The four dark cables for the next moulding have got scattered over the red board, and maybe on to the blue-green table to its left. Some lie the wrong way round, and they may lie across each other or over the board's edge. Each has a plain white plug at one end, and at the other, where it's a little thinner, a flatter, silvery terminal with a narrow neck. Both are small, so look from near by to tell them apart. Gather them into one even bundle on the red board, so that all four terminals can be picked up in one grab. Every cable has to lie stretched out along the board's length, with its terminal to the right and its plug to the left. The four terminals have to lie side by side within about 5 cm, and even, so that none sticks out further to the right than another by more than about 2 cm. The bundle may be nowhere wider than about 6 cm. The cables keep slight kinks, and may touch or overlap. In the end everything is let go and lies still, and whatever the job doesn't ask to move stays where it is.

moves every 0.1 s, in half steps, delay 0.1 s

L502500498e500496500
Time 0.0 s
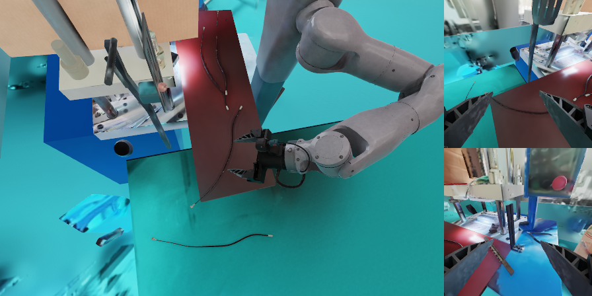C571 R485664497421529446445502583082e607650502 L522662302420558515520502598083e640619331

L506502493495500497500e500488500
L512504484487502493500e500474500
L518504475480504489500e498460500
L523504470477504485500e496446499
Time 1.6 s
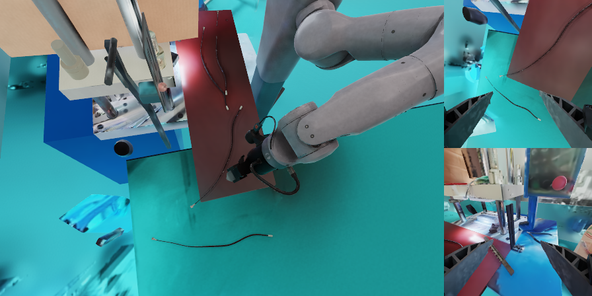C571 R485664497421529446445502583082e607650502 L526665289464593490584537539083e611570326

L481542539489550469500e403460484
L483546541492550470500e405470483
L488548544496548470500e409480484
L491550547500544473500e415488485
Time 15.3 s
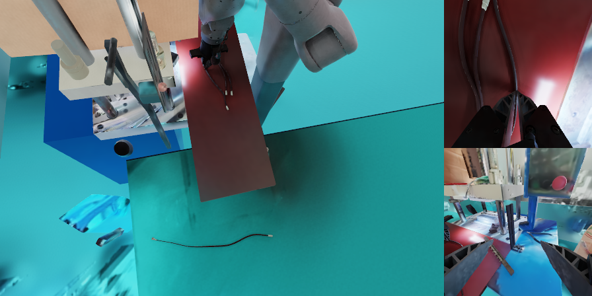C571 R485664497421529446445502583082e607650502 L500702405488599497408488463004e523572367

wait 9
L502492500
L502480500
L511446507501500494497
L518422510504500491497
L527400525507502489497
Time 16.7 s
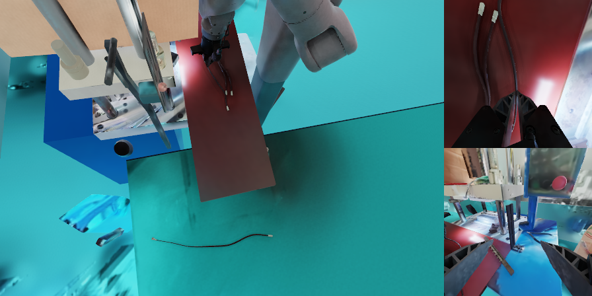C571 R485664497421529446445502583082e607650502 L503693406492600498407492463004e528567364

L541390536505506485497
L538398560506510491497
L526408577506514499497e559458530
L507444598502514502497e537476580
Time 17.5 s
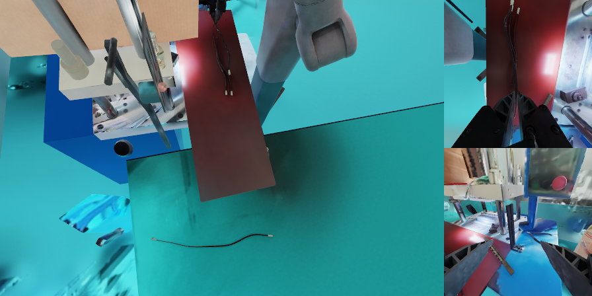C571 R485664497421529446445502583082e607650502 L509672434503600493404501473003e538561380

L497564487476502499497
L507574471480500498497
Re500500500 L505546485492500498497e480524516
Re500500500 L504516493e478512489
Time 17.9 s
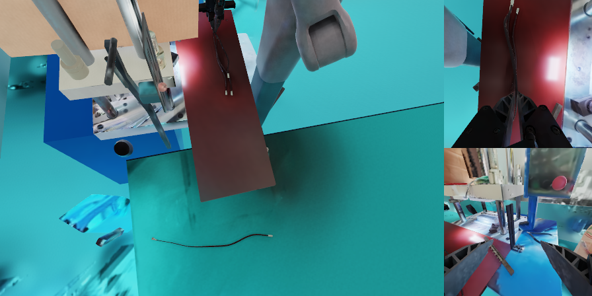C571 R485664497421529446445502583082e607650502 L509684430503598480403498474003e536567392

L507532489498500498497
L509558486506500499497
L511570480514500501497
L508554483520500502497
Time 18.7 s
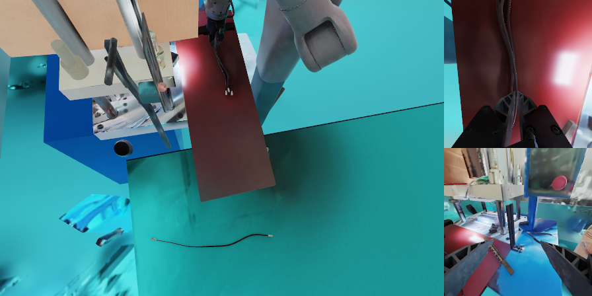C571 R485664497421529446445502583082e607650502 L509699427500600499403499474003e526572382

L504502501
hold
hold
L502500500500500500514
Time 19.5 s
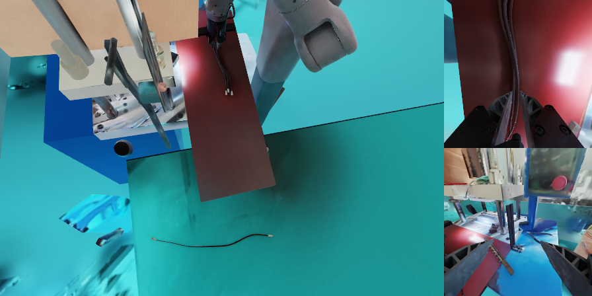C571 R485664497421529446445502583082e607650502 L510699427500600500404500474014e525572380

hold
L500488500
L500476498
L502460474500494500500e509478453
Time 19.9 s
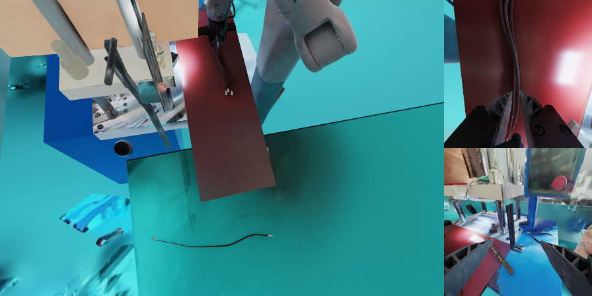C571 R485664497421529446445502583082e607650502 L510697427500600500403500474014e526571377

L507450452500490500500e517466432
L513458415502482500511
L516468383502474500511
L521480361500470500511
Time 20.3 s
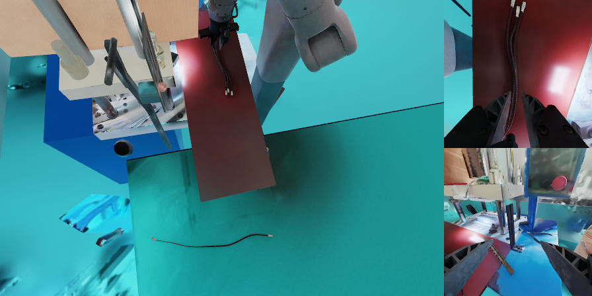C571 R485664497421529446445502583082e607650502 L513689411500600500407500463024e531565363

L523486360500470500506
L525492360500470500500
L525496362500470500500
L516500362500470500500
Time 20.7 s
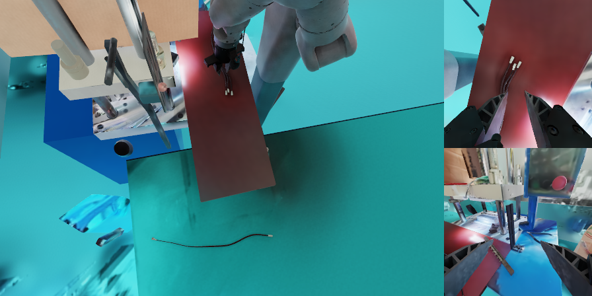C571 R485664497421529446445502583082e607650502 L517687382500600500417500445029e543561343

L510502365500470500500
L503504367500470500500
L496504370502470500500
L492504371502468500500
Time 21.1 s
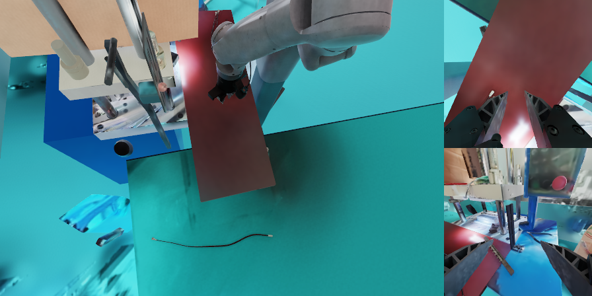C571 R485664497421529446445502583082e607650502 L518688355500600499429500430029e557562326

L488504368502468500500e554510467
L489504366500470500500e541506481
L488504362498470500500
L489506364500472502500
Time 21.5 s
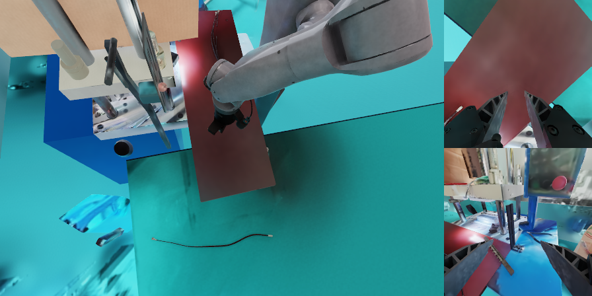C571 R485664497421529446445502583082e607650502 L516689329501600500444501417029e566565319

L489506364500472502500
L489504364500470500500
L490506362498472500500
L492508361493472503500
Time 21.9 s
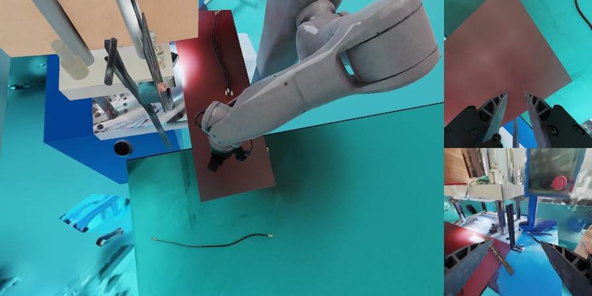C571 R485664497421529446445502583082e607650502 L514690305500600501459501409029e568568315

L494508363490472506500e485522482
L494508363488472510500e487522483
L496508362485472511500
L496510364485474511500
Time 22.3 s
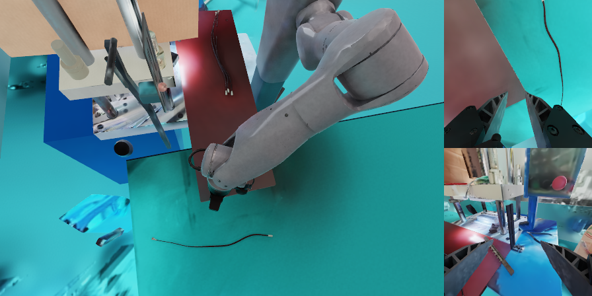C571 R485664497421529446445502583082e607650502 L511691274493599491480490402029e566574310

L495510366485472511500
L496508372485474511500
L495508378485476511500
L496506409490482508500
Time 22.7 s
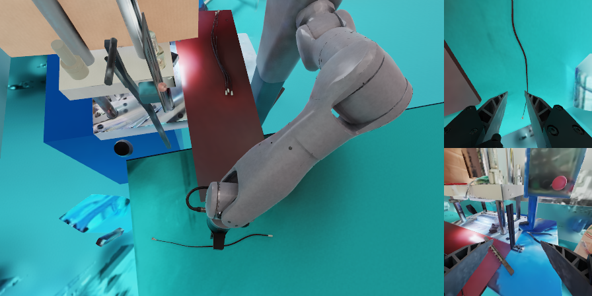C571 R485664497421529446445502583082e607650502 L509692248488597479500479402029e564581305

L501506443493488505500e484522490
L500504473498494502500e488508499
L505502489
L503500497
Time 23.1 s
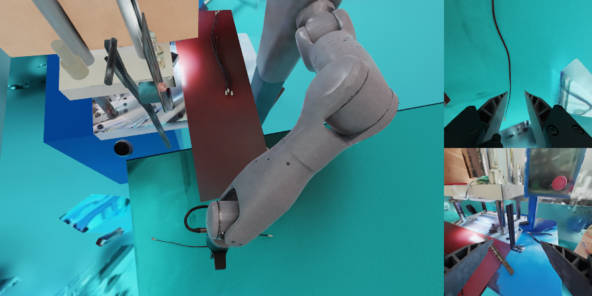C571 R485664497421529446445502583082e607650502 L509693241486596476505477403029e563585303

hold
L504500499
L504500499
L502500498
hold
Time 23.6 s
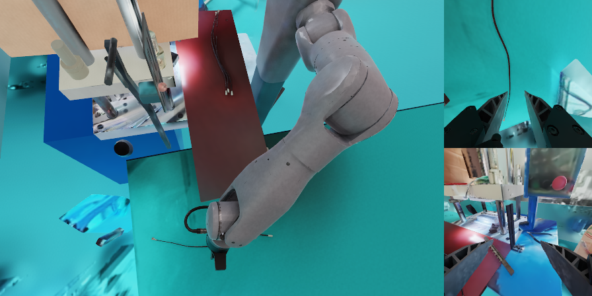C571 R485664497421529446445502583082e607650502 L509693241487596476505477403029e562586303

hold
L502510498
L502518498
L506540499505500497500
L508556500507500495500
L511566498509500496500
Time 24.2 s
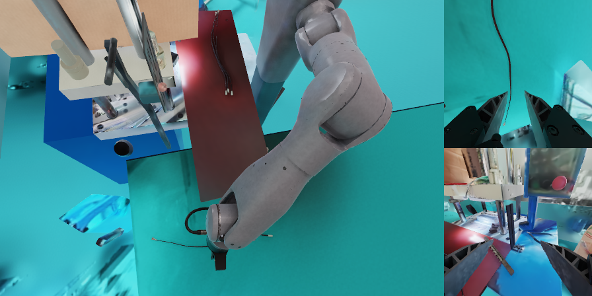C571 R485664497421529446445502583082e607650502 L510699240488597478505479402029e561590301

L511568498510500494500
L511560498505500495500
L506550499505500497500
L504534501
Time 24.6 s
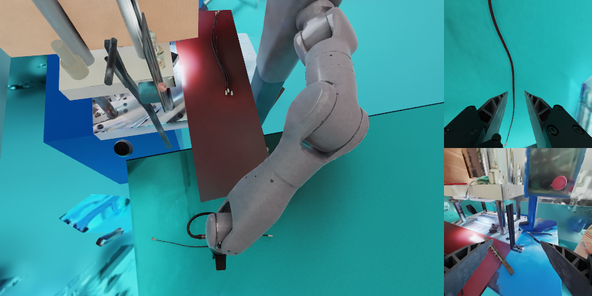C571 R485664497421529446445502583082e607650502 L512711240491598484504484401029e557597299

L502520498
L500510500
Le489502502
hold
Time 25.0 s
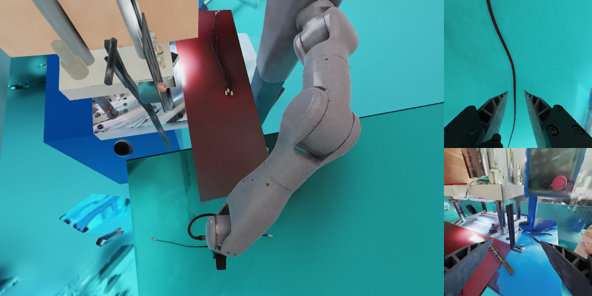C571 R485664497421529446445502583082e607650502 L512714240491598484504485401029e556600299

hold
hold
L498502500502500498500
L498504500
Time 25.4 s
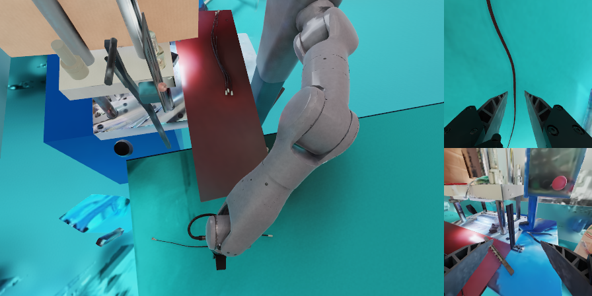C571 R485664497421529446445502583082e607650502 L512714240492599485504485401029e555600299

L498506500
L500506502
L500506502
L498506502
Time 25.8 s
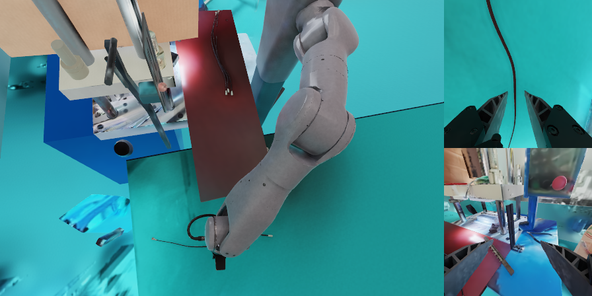C571 R485664497421529446445502583082e607650502 L512715240492599485504485401029e554601299

L498506500
L500506500
L500506500
L500506502502500498500
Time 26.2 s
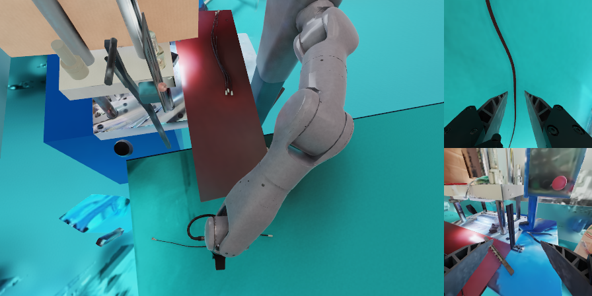C571 R485664497421529446445502583082e607650502 L512716240492599485504485401029e554602299

L500506502
L500506500
L500506500
L500500500
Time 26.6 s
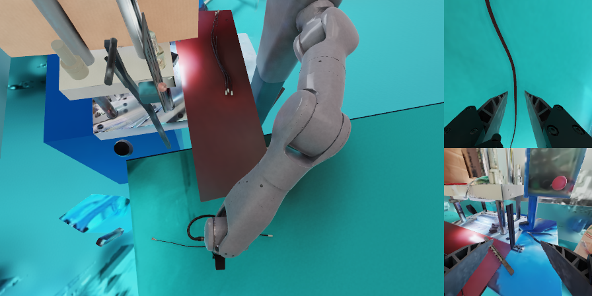C571 R485664497421529446445502583082e607650502 L512717240493599485504486401029e553603299

L500500500
hold
hold
hold
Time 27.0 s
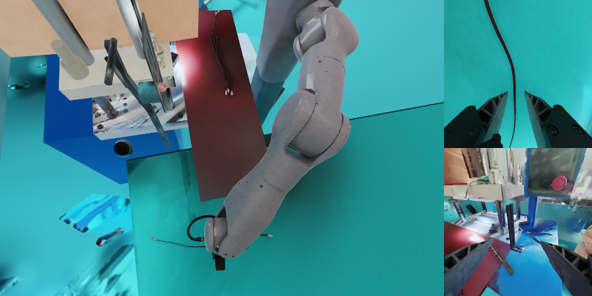C571 R485664497421529446445502583082e607650502 L512717240493599485504486401029e553603299

L497504503500500500480
L495508505500502500480
L497506505502502500489
L499502504
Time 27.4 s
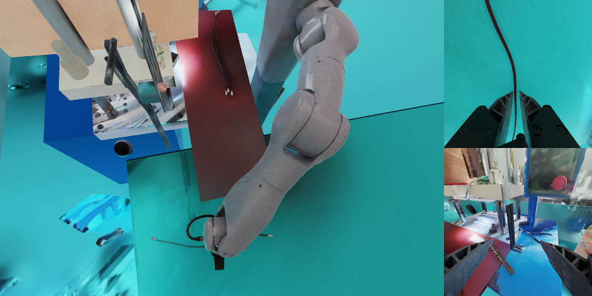C571 R485664497421529446445502583082e607650502 L511717240493599486504486401010e553603299

L502502502500500500490
L502502502500500500490
hold
hold
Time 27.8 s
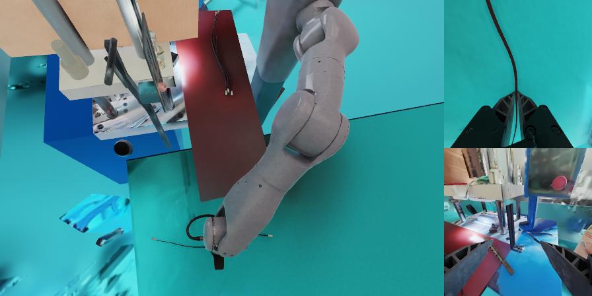C571 R485664497421529446445502583082e607650502 L511717240492599485503486401004e553603299

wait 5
L502490500
L502480500
L501448504493502503496
L502422511491506504496
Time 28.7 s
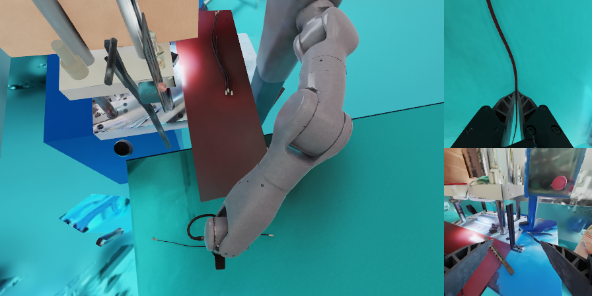C571 R485664497421529446445502583082e607650502 L513713241493599484503485401004e556598300

L505396526493510505496
L511382533491514502496
L515380553494524499496
L518386566497530497496
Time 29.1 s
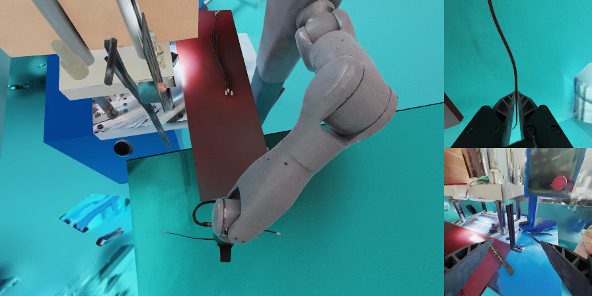C571 R485664497421529446445502583082e607650502 L516693250491598482491481402004e563580307

L518398584502538492496e517402578
L519408599505546487496e510412584
L519424607505550487496
L514438614504548491496
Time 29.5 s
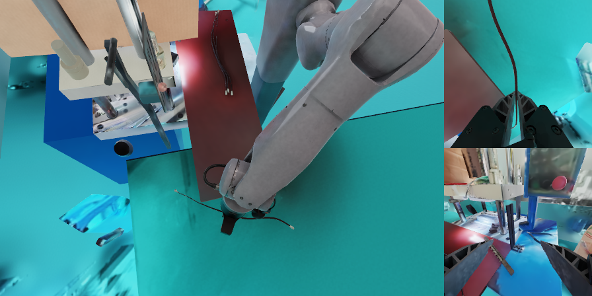C571 R485664497421529446445502583082e607650502 L520676270494599489459488410004e568563321

L507462623498546498496
L502480630496546501496
L502490636496546501496
L500490635495546503496e528466578
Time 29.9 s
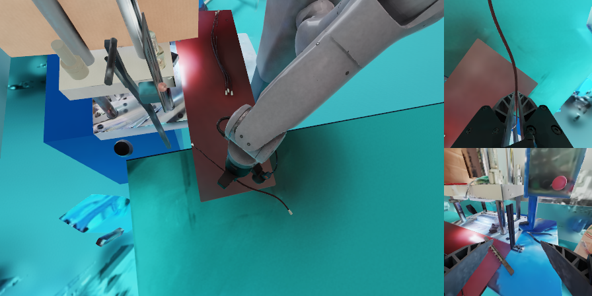C571 R485664497421529446445502583082e607650502 L522671297493599491432488428004e575554335

L502490638495546503496e527472580
L503492634494546501496
L500492635497542497496
L498492637501536494496
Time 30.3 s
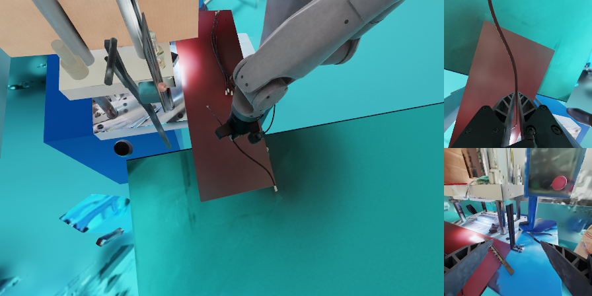C571 R485664497421529446445502583082e607650502 L523670326490599492413487453004e579549348

L495494634505530489496
L493496634505526485496
L492496636505526489496
L492498636505526495496
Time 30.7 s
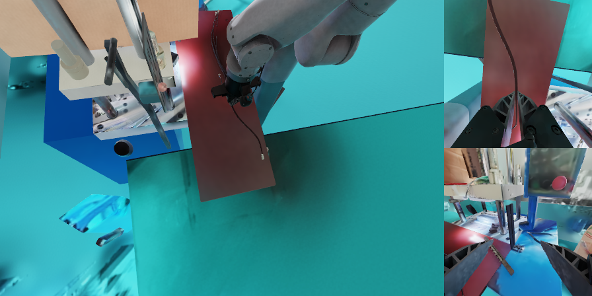C571 R485664497421529446445502583082e607650502 L522669354498600499405498469004e578548355

L492498636505524497496
L488500635504520499496e469498546
L478500634502516500496e460500559
L474500634500512500496
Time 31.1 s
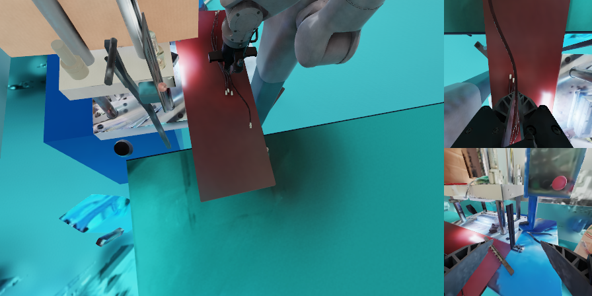C571 R485664497421529446445502583082e607650502 L520669382500600503402501481004e572548364

L470502635500508502496
L470504635500508502496
L472504633498508502496
L470504633496506501496
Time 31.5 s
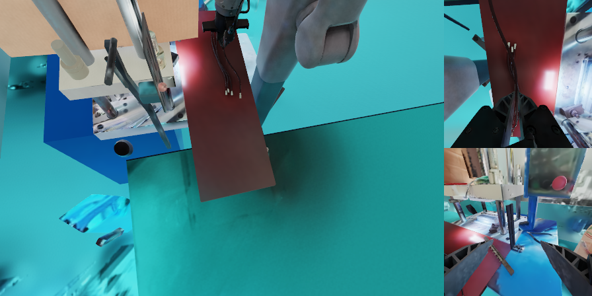C571 R485664497421529446445502583082e607650502 L515669409500600503401500484004e563550377

L472508625492504500496e439532562
L476510618490504498496e431538554
L487520587487502495496
L490530555482502496496
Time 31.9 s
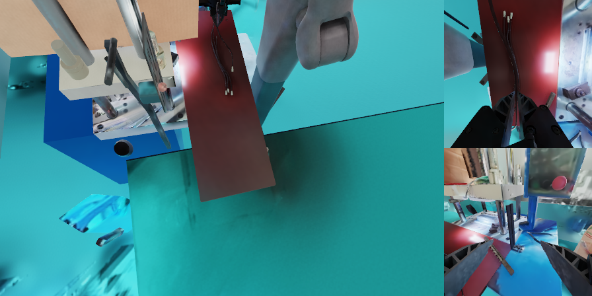C571 R485664497421529446445502583082e607650502 L510671431501600495401501485004e553556388

Re500500500 L494522525488502497496e457528519
Re500500500 L497510512e457512482
L503530495492500498496
Re500500500 L504528493490500498496e470518504
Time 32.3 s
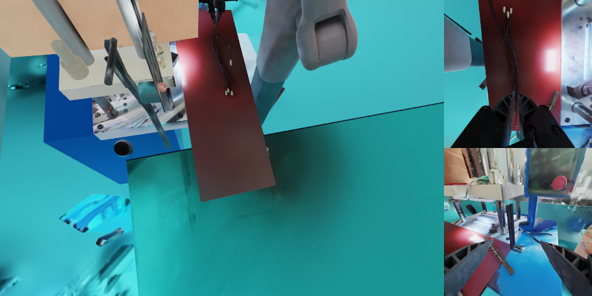C571 R485664497421529446445502583082e607650502 L509676433502599487401501486004e545561392

Re500500500 L503514497e468512489
Re500500500 L499500506e472506477
L502530492492502498496
Re500500500 L502530492492502498496e476520507
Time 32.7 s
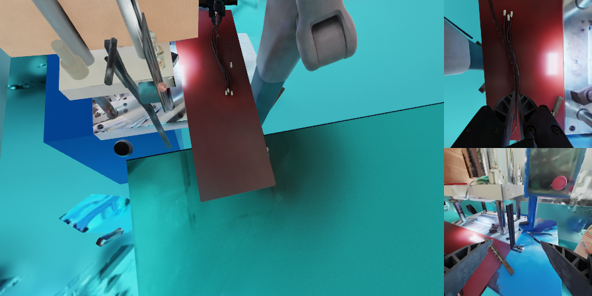C571 R485664497421529446445502583082e607650502 L510679431504598483401501486004e540564391

L505544485
Re500500500 L501530494e477514495
L506544483496500499496
L503556486508500502496
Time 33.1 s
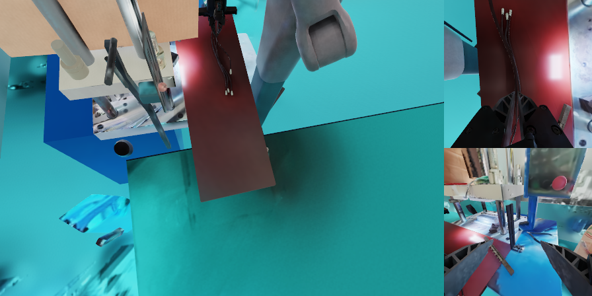C571 R485664497421529446445502583082e607650502 L510687429503598481401501486004e535567391

L508564483516500502496
L505548485520498502496e454516449
L504536491522498503496e448518431
L509524498518500500496
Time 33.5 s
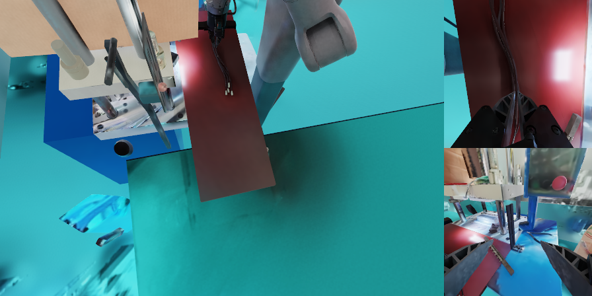C571 R485664497421529446445502583082e607650502 L510697427500600495401500486004e530570386

L507514497510500500496
L500506500e481512473
Le482510478
L503500505
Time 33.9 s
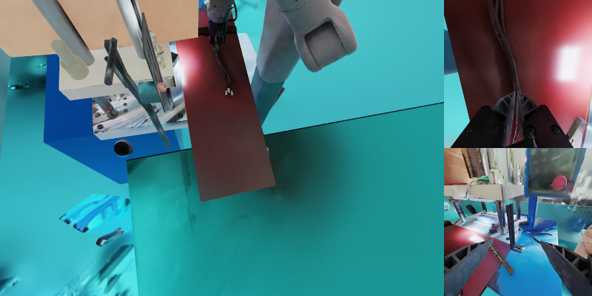C571 R485664497421529446445502583082e607650502 L511699426500600500401500486004e525572380

hold
hold
hold
L498500502500500500514
L498500500500500500510
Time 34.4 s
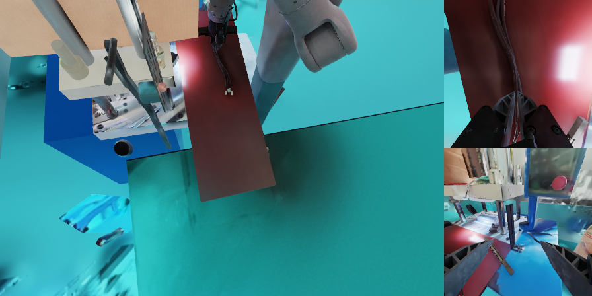C571 R485664497421529446445502583082e607650502 L511699426500600500401500486007e525572379

L498500500500500500506
hold
hold
hold
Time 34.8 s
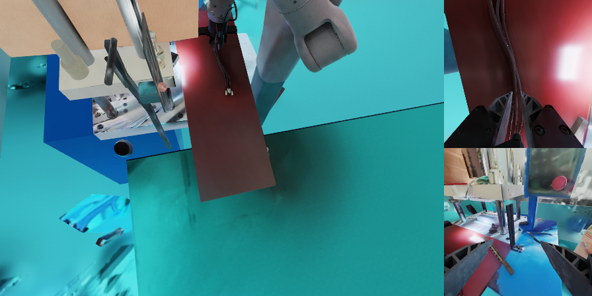C571 R485664497421529446445502583082e607650502 L511699426500600500401500486014e525572379

L500486500
L500474500
L497448514503500503506
L495430523505500503506e518474465
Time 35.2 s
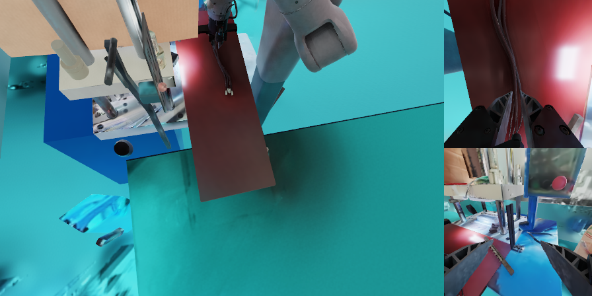C571 R485664497421529446445502583082e607650502 L511694427500600500401500486016e526570377

L486426561516500503524e514480474
L481430594523500505521
L478436608525500506533
L478442610527502506523
